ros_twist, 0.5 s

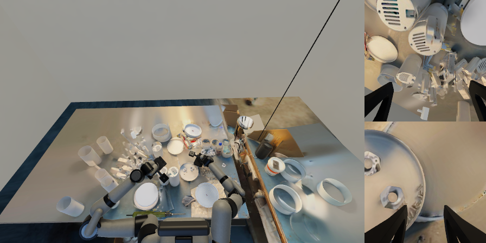R 540 -106 59, 23 40 -89, 90 -44 4, 41. L 364 175 317, 35 1 -94, -65 73 -23, 89. Camera -85 -7 1234, 69 1 -72, -1 -100 -2

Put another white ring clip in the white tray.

right_twist: {linear: {x: 0.112, y: -0.080, z: 0.009}, angular: {x: 0.12, y: -0.14, z: -1.03}}
right_gripper: {position: 0.047}
left_twist: {linear: {x: 0.000, y: 0.000, z: 0.000}, angular: {x: 0.00, y: 0.00, z: 0.00}}
left_gripper: {position: 0.089}
